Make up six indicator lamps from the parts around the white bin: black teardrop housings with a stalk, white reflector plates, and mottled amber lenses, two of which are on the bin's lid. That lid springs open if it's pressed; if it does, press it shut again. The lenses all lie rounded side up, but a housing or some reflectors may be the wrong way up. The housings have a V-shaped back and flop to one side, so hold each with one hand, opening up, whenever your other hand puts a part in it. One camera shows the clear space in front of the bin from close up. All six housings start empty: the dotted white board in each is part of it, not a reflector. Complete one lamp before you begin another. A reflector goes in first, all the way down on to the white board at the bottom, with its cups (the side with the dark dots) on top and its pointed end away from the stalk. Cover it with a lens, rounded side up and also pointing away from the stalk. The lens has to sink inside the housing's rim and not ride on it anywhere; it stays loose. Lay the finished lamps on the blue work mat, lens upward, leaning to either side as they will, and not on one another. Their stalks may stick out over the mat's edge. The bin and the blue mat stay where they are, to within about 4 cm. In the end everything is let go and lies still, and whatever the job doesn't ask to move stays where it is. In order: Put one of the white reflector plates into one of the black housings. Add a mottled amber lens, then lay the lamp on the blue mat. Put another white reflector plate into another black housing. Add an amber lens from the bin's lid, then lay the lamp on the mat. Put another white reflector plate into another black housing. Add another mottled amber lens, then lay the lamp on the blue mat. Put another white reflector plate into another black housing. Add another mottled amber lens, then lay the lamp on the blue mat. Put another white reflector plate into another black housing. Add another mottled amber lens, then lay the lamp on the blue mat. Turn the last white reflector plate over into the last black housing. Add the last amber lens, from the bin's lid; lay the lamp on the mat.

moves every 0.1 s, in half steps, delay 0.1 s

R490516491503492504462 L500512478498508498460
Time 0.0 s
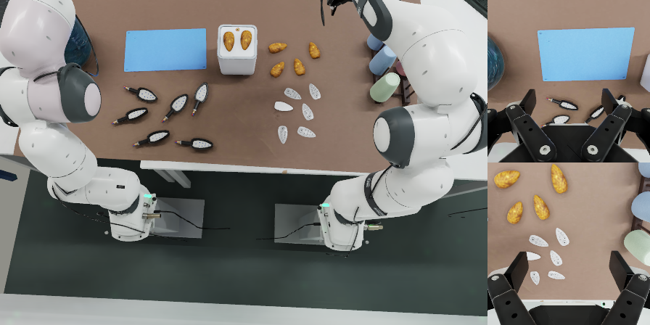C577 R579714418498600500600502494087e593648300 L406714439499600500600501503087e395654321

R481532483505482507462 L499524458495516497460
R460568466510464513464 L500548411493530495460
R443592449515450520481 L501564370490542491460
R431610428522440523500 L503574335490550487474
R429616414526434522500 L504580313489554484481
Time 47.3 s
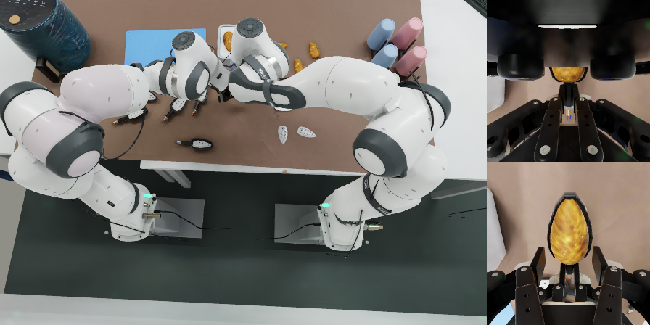C577 R496764379494600500505500400054e580650301 L489770378534594501505499400014e405649299

R498458498
R533434501
R569416499
R601428500 L504502499505498491490
R621446498 L506504501509496482490
R609476494 L510508498517492465490
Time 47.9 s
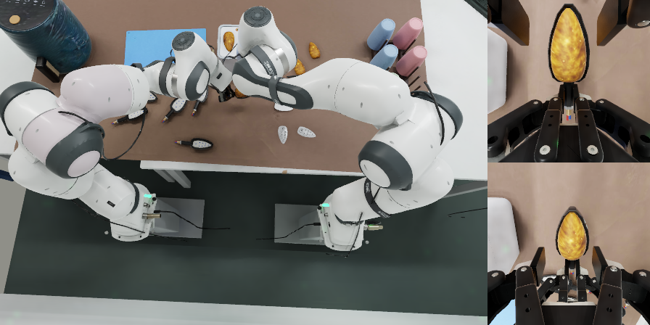C577 R504753381496600501504502400054e582648294 L490770379536593503507501400014e405649299

R587496488 L509510494518494461490
R550506486497498505500 L501514492520494464490
R528506485497496505500 L497512494522492464490
R518506489497496507500 L499508496519494467490
R513504492497496507500 L502504500518494471490
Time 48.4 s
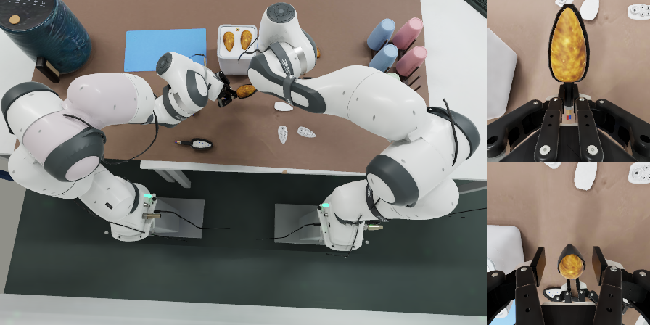C577 R517751381497600502504502400054e585646286 L492772378557581515514509401014e406649298

R511502492497498507500 L503502504514496475490
R507502493497498507500 L505502505511496480490
R505500493497498507500 L509502503508498485490
R505500493497498507500 L511502502506502487490
R505500493497496507500 L512500502505502491490
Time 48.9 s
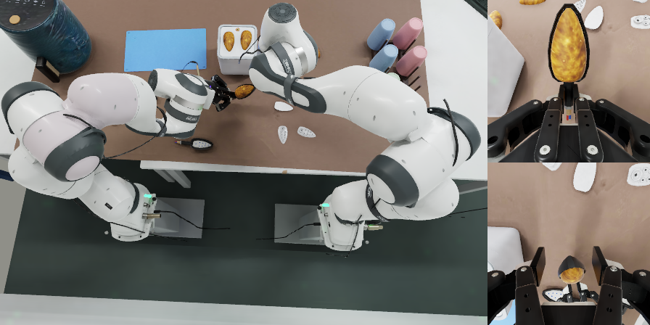C577 R517751381497600501504501400054e585646285 L491773378566572523519514403014e406649298

R507500495 L511498502503502491490
R505500495 L511498502501502494490
R501500496 L511498502501502494490
R497500496 L509498505
R496502499 L505500505
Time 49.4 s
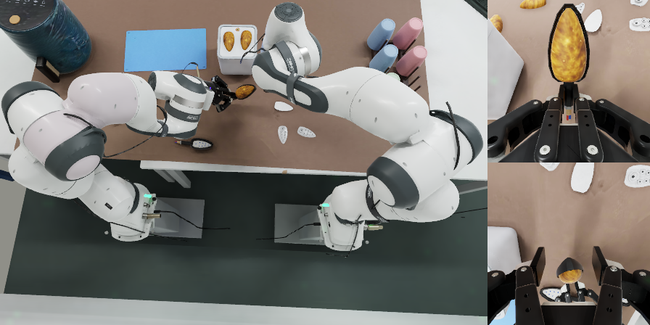C577 R518751380494600500505500400054e586646284 L492773378568570524519515403014e406649299

R496502501 L503500506
R496502503 L503500506
R499500504 L501500506
R499500504
R499500504
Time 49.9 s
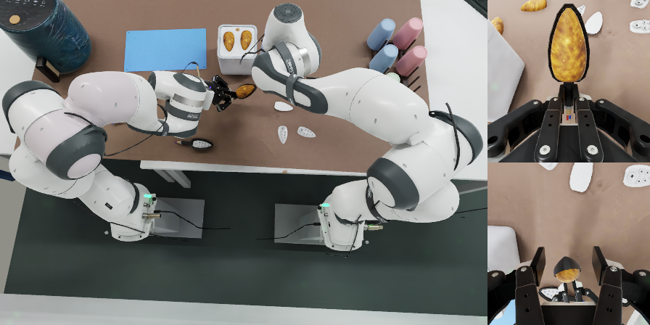C577 R518751379494600500506500400054e586646284 L493773379569569524519515403014e406649299

R496500503
R496500503
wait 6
L485492505504500512490
L467486511506500521490
L441478522510500539490
L441470524510498539490
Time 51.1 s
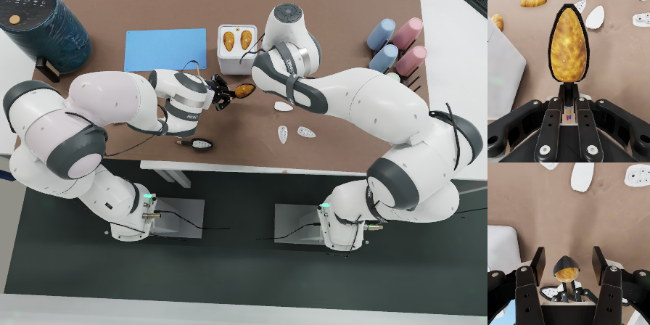C577 R518751380494600500506500400054e586646284 L491773379566571524517516403014e406649299

L436462521512496537490
L433458513514496536490
L431456509514496534490
L418454509517496542490
L392444520524496557490
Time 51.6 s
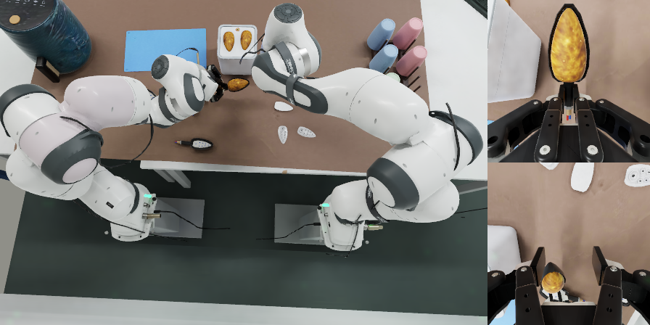C577 R518751380494600500506500400054e586646284 L482770387545585528511526404014e404648296

L367436530528494572490e496496375
L342430538531494588490e520502363
L317424546535492604490e542510361
L298420555539490613490e560516371
L296412564541490617490e571520389
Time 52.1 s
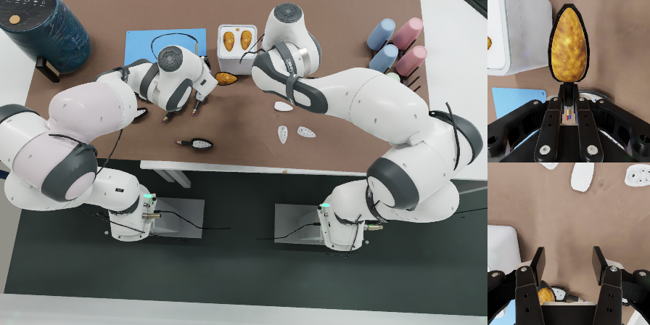C577 R518751380494600500506500400054e586646284 L467763392515592537497537407014e404647286

L308408566541490613490e576524417
L334422562534492582490
L357444556525494553490
L363466555516496526490
L361482553512496512490
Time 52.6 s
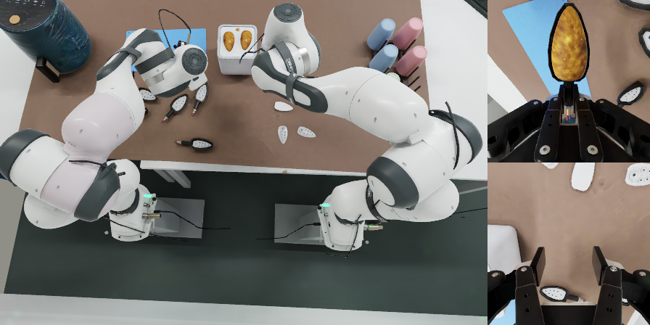C577 R518751380494600500506500400054e585646284 L436753404466579550477545414014e412649277

L364508549502496489490
L370532546495496468490
L374554545488496449490
L382574546481494436490
L390590546480494430490
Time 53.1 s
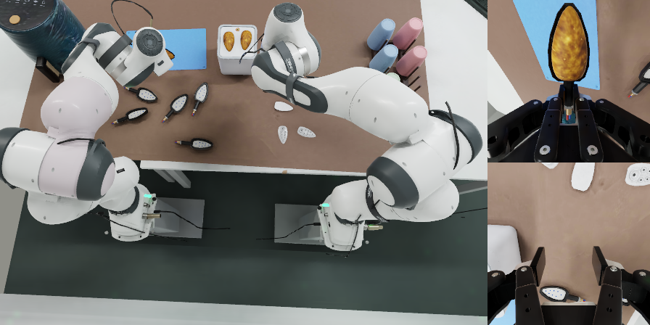C577 R518751380494600500506500400054e585646284 L408755414473584547487545412014e408648283

L410594545481494434490
L443576538488496453490
L475582532495498470490
L499592531499498484490
L510584523503500491490
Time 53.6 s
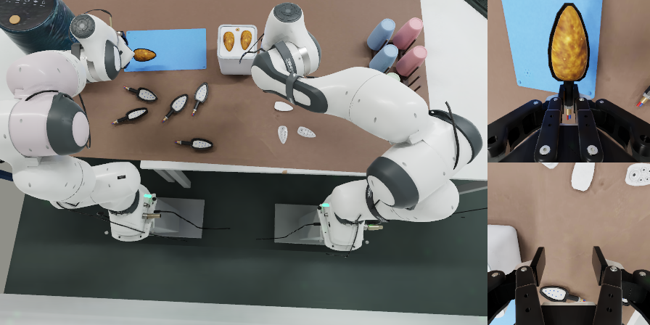C577 R518751380494600500506500400054e585646284 L391771419502593535505535407014e394648301

L511574518
L509548517
L509526517
L509508515
L509498515
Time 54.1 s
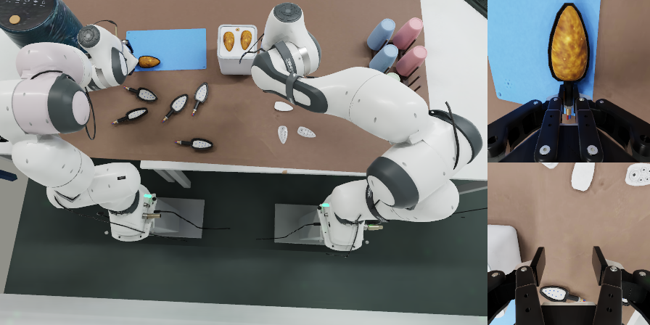C577 R518751380494600500506500400054e585646284 L391784420505594534506534406014e392651312

L508496513
L508498511
L508498511
L508498511
L508498511
L508498511
L508498509
L503498506
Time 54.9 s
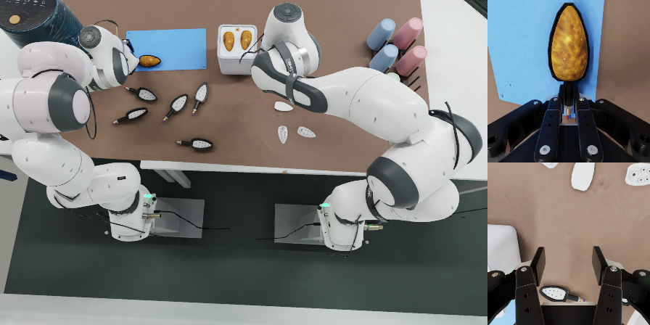C577 R518751380494600500506500400054e585646284 L392784421505593536506536407014e392651313

hold
hold
hold
hold
hold
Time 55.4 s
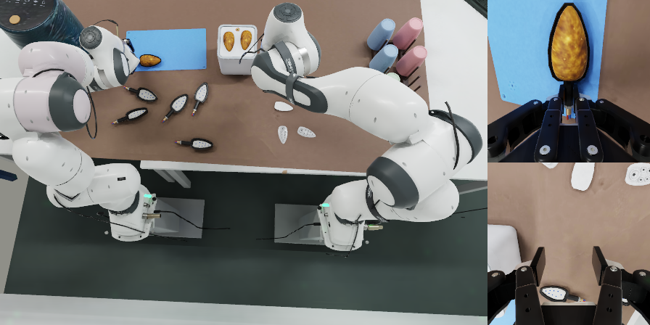C577 R518751380494600500506500400054e585646284 L392784422505593537506537407014e392651314

hold
L502500500500500500516
L502500498500500500516
L502500498500500500516
L500500498500500500508
R515512506503510506495 L499478494
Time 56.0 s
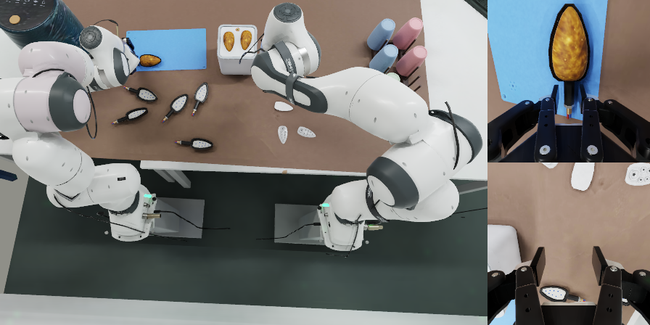C577 R518751380494600500506500400054e586646284 L392784422505593537506537407030e392651313

R530524509508520511495 L498456490
R558548521512538524500 L497422470496498499500
R583568525516554534500 L495392444492496499500
R608580527515564542500 L487404395484488501500
R624582526516568546500 L478428352476478502500
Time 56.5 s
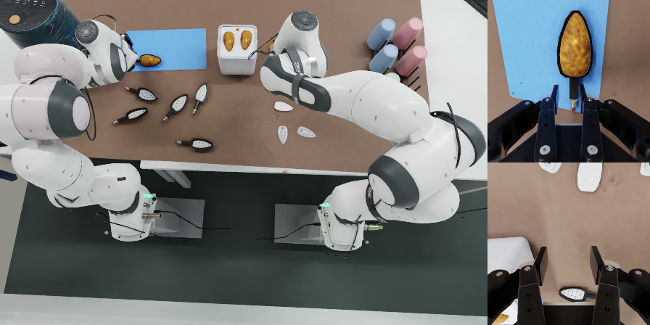C577 R523758384482598506486503401049e587646284 L392777421505593536506535407030e393650307

R621582523513562542500 L470462316470472505500
R613580520512556539500 L463486299467468507500
R577570510508536525500 L461494298467468511500
R546566507506520513500 L461496298468468513500
R519554505505510503500 L459496300468466515500
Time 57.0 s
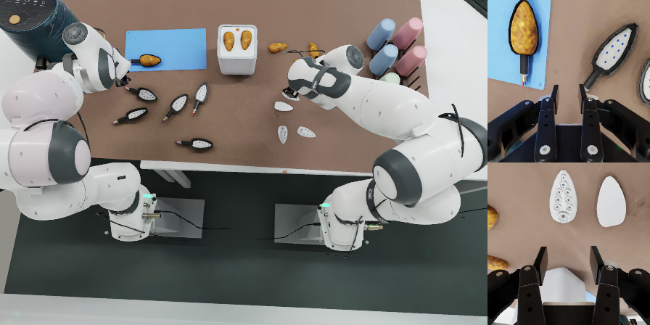C577 R541772389461590521451499413049e589646284 L390771394503598518521517404030e398647283

R507542507 L457494300468466517500
R505528507 L455504327473470521500
R507516507 L458516353479474520500e536536389
R508508509 L461528397487482518500e523524431
R508506511 L466536431490488516500
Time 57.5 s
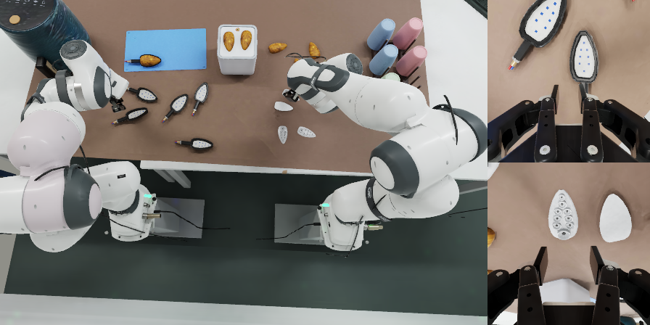C577 R542778388461590522448499414049e589646289 L387772366499600500536501407030e403650263

R508504511 L472532454494492513500
R508504509 L475524472498494512500
R505506507 L476516480498496512500
R503506506 L479512483498496512500
R501506504 L479510485498496512500
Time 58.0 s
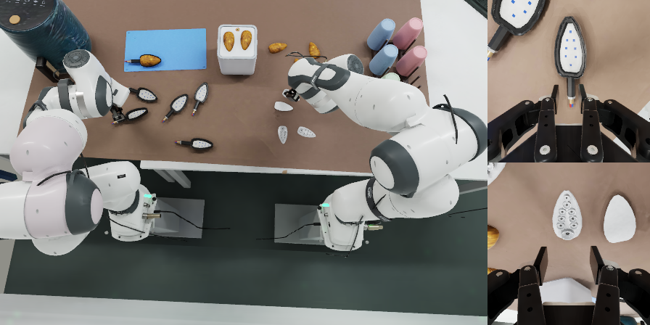C577 R543778389461589524448500415049e589646289 L386776361497600498539499408030e404651261

L479508485498496512500
L479508485498496511500
L479508485498498511500
L484508486499498508500
L487504492501498506500
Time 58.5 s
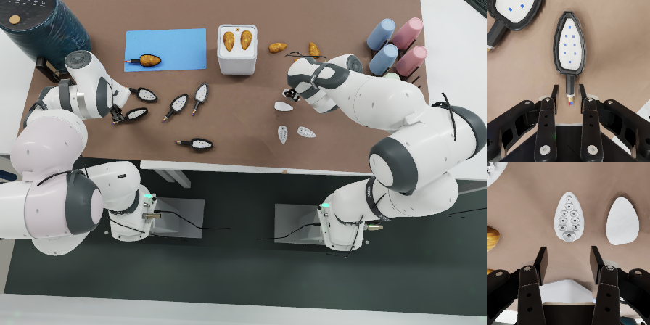C577 R543779390462589524448501414049e588647290 L385777360495600497540499408030e404651261

L491502495
L493498497
L496496499
L498496500
L500496500
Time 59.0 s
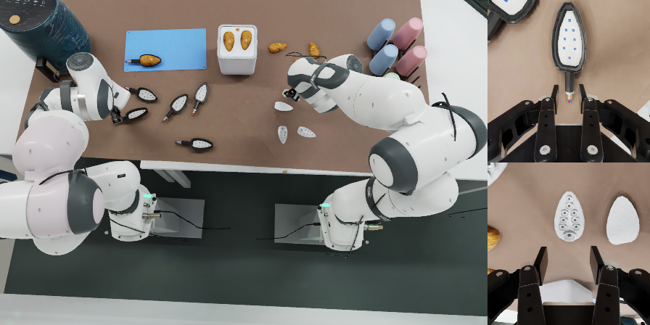C577 R543779390462589524448501414049e588647290 L383778359493600497540500409030e405651261

L500496500
L500496498
L500496498
hold
hold
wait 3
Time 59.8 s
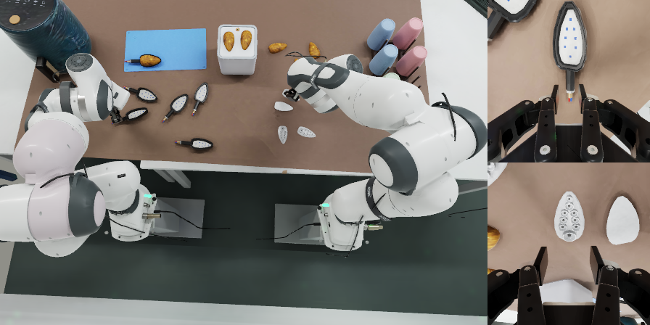C577 R543779390462589524448501414049e588647290 L383777359492600498541501409030e405652260

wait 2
R502512498 L502516500
R502526498 L502532500
R502536500 L504544501
R502542502 L505552505
R501538504 L505548507
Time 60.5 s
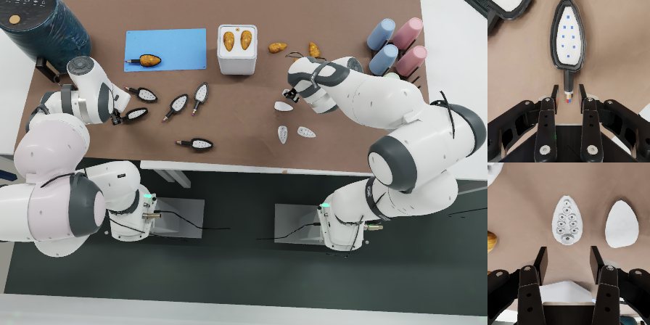C577 R543781389461589524448500415049e588647292 L383779358492600499540502408030e405651260

R499528506 L506542509
R497520509 L506534511
R497512509 L504528512
R499510508 L504524510
R499508508 L504522510
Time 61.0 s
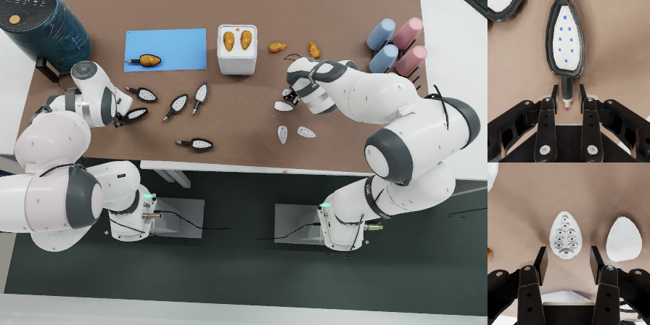C577 R543785389461589524448500414049e587648295 L383784358492600499539502408030e404650264

R499508508 L504518510
R499508508 L504518510
R499506508 L502518510
R499506508 L502518510
R499506508 L503516508
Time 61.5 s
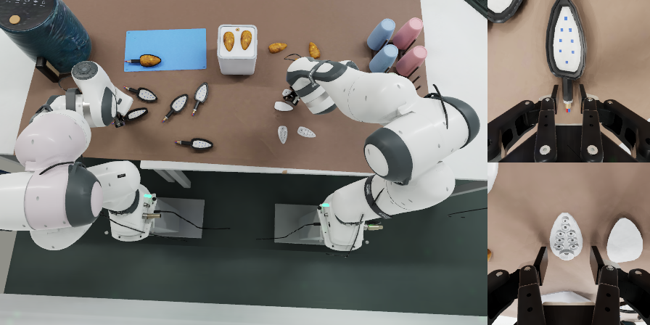C577 R543785389461589524448500414049e587648296 L383784358492600499539502408030e404650265

R499506506 L503512506
R499504504 L503506506
L501500508
L499496506
L498496502
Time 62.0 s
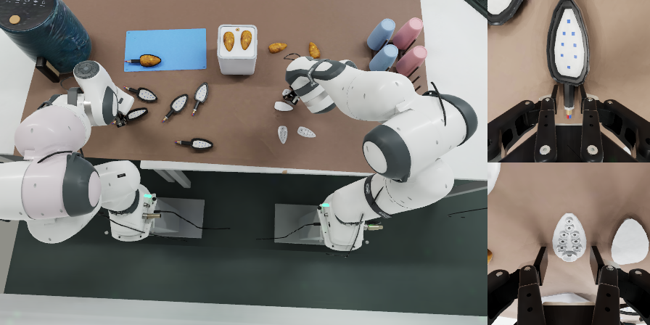C577 R543786390462589524448501414049e586648297 L384787359493600497540500409030e403649270

L498496498
L499498496
L499498496
L499498496
L499498496
L499498496
L499498496
L499498496
R500498498500500502460 L499498496500500502470
R500498498500500502460 L499498496500500502470
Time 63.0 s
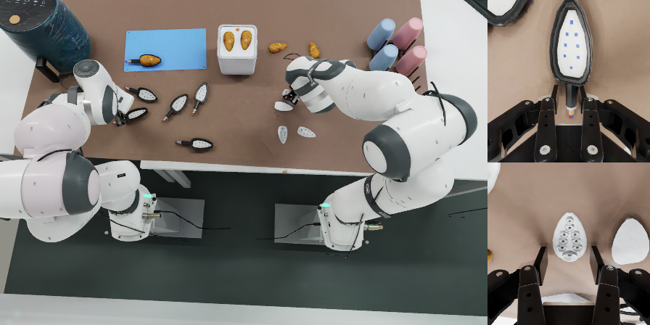C577 R543786390462589524448501414049e586648297 L384786360493600497540500408029e403648270

R500498498500500500460 L499498496500500500471
R500498498498498500468 L499498496500500500484
R500498498498500500468 L499498496500500500485
R500498498498500500468 L499498496500500500485
L499498496
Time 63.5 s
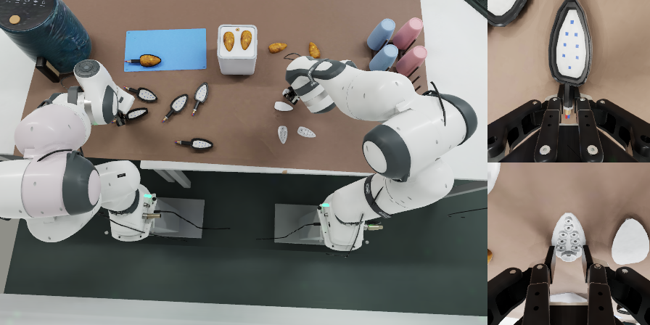C577 R543786390461589524448501415032e586648297 L384786360492600497540501408016e403649270

L499498496
hold
hold
R500476498 L500474500
R500452498 L500448500
R493410495500494502490 L519416507504502499490
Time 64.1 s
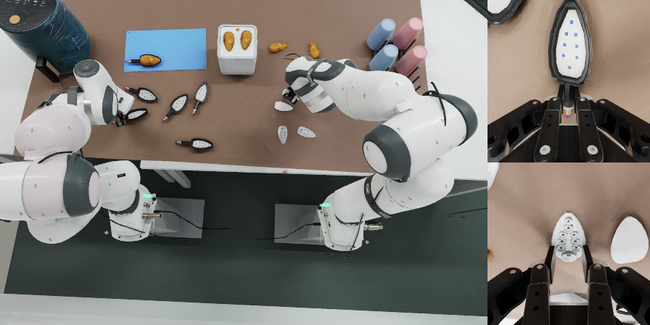C577 R543786390462589523449500414032e586648297 L384786359492600496540500409015e403649269

R490378487500486502490 L539390514508504499490
R469370471500466500490 L594408527515508495490
R452376457502450498490 L643438533521512491490
R433390452502438498490 L682472537522514488490
R420402456502430500490 L698494534522516486490
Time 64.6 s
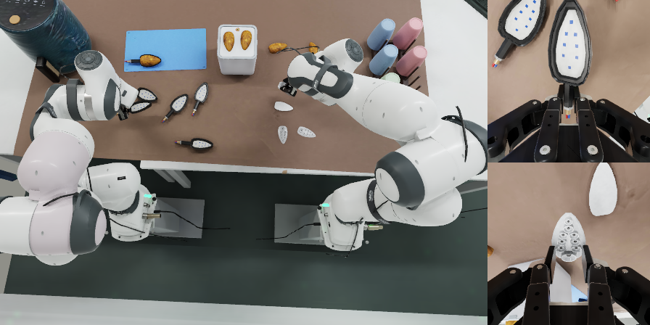C577 R535765386458590514466499406032e591646282 L394771361492600503537506407015e405654253

R416426467502436502490 L701504540524516486490
R415446475503440506490 L702506544524516484490
R429480487503458504490 L704510544522514484490
R441504498503472504490 L708514547517514481490
R456520505502484502490 L717518548515516479490e513454632
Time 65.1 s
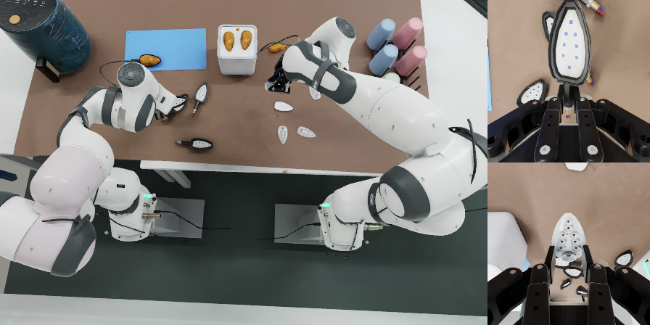C577 R522752378455589500499499400032e592645277 L427769366496598522527522406015e401655251

R467526509500490502490 L722520547513516478490
R476520514502494502490 L726524546511516478490
R481514517502494502490 L726524546511516478490
R483510519505496503490 L712522546509516478490
R485508519505496503490 L700520546507514479490
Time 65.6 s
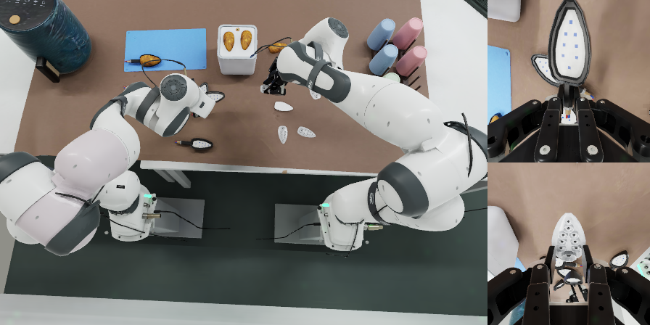C577 R518754377456590497503498400032e591645279 L462769373505593536519535408015e406650265

R485508517505496503490 L662516538503512479490
R486508516505496503490 L633510533498508478490
R486508514 L599504524497506480490
R487508510 L576498518495504481490
R491504506 L561494512495502483490
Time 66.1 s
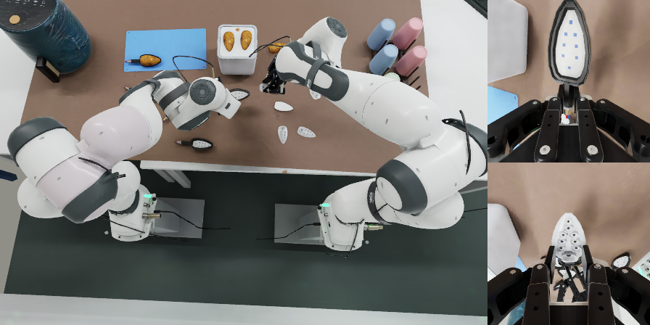C577 R518754379456590498505500400032e590646280 L482772377510591541515539409015e414650279

R492500503 L552492508495502483490
R496496501 L546492507495502485490
R500494498 L543492505495502485490
R502496498 L544492507495502485490e482494550
R501498496 L544492507493502485490e482494550
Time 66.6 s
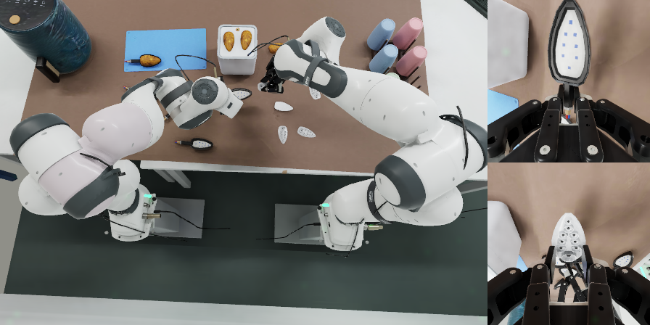C577 R516755380454589498505500400032e590646282 L484772378511590541514540409015e414649282

R503498495 L537496504493502485490
R503498495 L527504502492502489490
R503498495 L514508498493502493490
R503498495 L505510495493502497490
R503498495 L502504498
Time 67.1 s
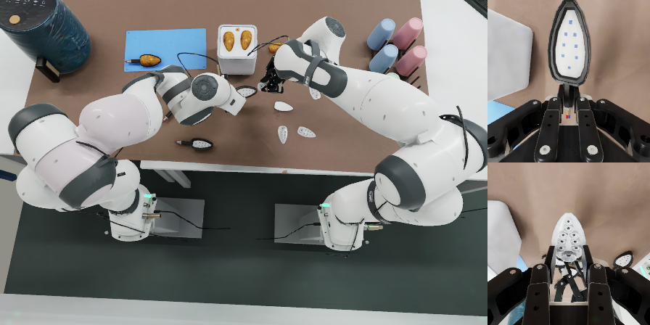C577 R516755380454589498505500400032e590646282 L489771379517590539517536408015e412649286

R503498495
R503498495 L500496498
R503498495 L498496498
R503498495 L496496499
R503498495 L494496501
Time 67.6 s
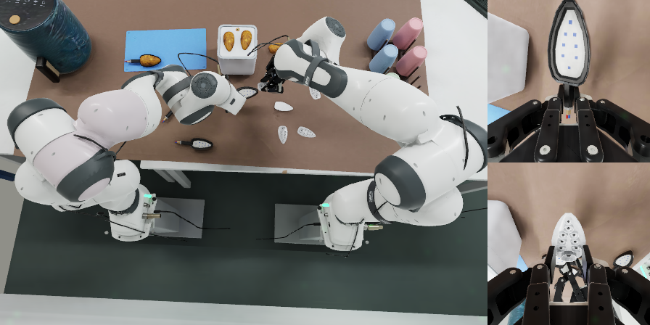C577 R516755380454589498505500400032e590646282 L489772378518591537516534408015e412649289

R503500495 L492496501
R503500495 L492496503
R502502498 L492496501
L494498501
L494498501
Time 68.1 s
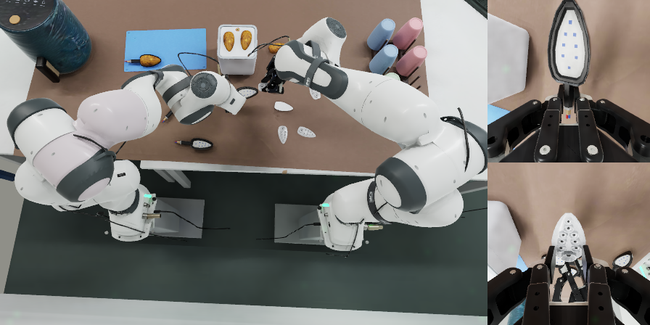C577 R517755379454589498505500400032e590646281 L489772379519591537516535408015e411649289

L494498501
L494498499
L494500499
L495502497
L495504497
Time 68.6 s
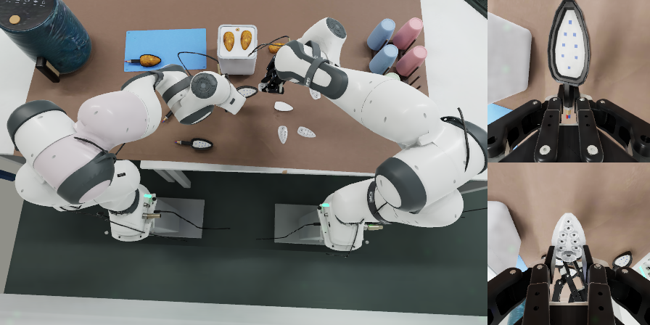C577 R517755379454589498505500400032e590646281 L489771379518591538515536408015e412649288

L497504496
L499504496
hold
hold
hold
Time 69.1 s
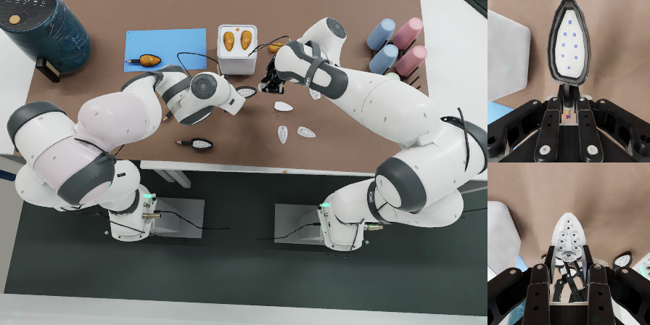C577 R517755379454589498505500400032e590646281 L488772379517591538516536408015e412649287

hold
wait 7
R488500500499500492490
R478498500499500482490
R467496499499502472490
R460496503500502465490
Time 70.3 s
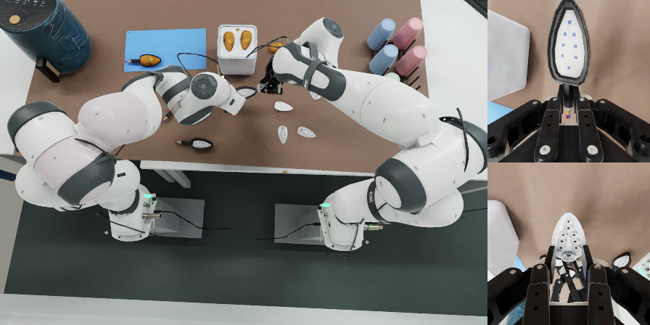C577 R516755379456590498505500400032e590646281 L488772379517591538516536408015e412649287

R455498507500504464490
R455500511500504464490
R452510514501504467490
R446518517500504474490
R444532517499504482490
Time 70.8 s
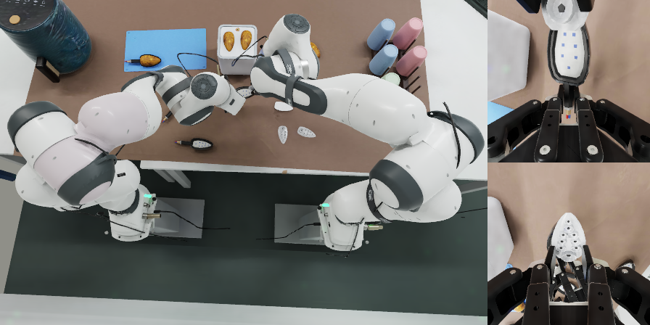C577 R507754376477597500504501400032e586646284 L488772379517591538516536408015e412649287

R442544518498502488490
R455546520499502492490
R465544522
R477534522
R485526519506502497490
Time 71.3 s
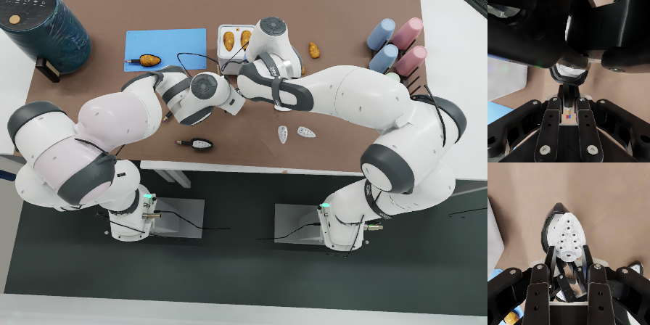C577 R499760376482598497504498400032e582648293 L488772379517591538516536408015e412649287

R491514518506502497490
R492508515506502497490
R494506513505502495490
R494504513505502495490
R494504513505502495490
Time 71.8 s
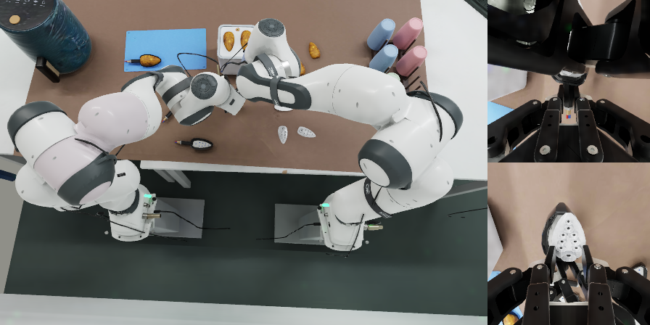C577 R498762377482598497504498400032e582648295 L488772379517591538516536408015e412649287

R494504513506502497490
R492504511
R493504509
R497504507
R499502504
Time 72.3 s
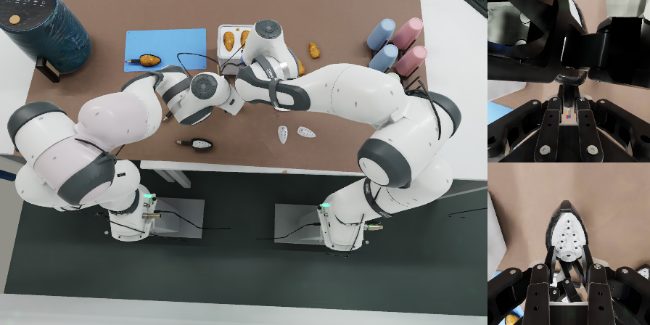C577 R498763378483599499504500400032e581649296 L488772379517591538516536408015e412649287

hold
hold
hold
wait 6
R502498500500500500514
R502498500500500500513
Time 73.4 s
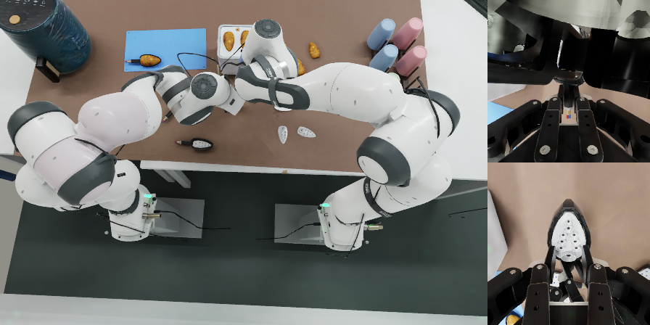C577 R497763379483599499503500400032e581649297 L489772379517591538516536408015e412649287

R502498498500500500513
R502498498500500500507
hold
hold
R504476497
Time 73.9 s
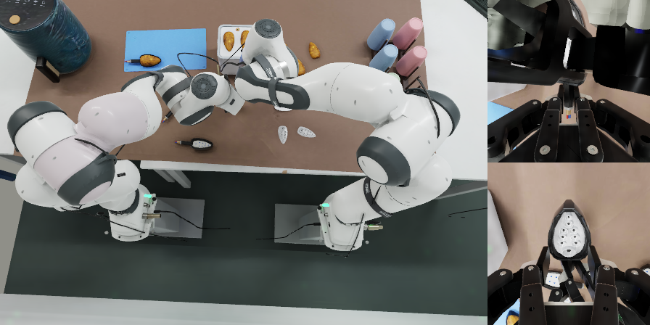C577 R497763379483599499503500400045e581649296 L489772379517591538516536408015e412649287

R508454497
R537424506504494497512
R567404511506486497512
R547414541519458493511
R519434568531432491500
R484460590538414484500
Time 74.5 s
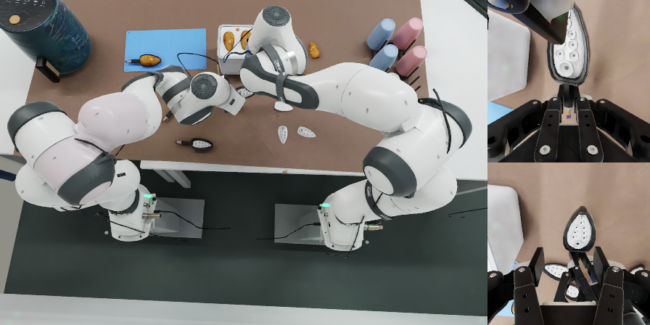C577 R503750383484599505514507401057e584647291 L489772379517591538516536408015e412649287

R464480603539406479500
R448490616539402475500
R437496620536400474500
R433496622536400470500
R431494623535400466500
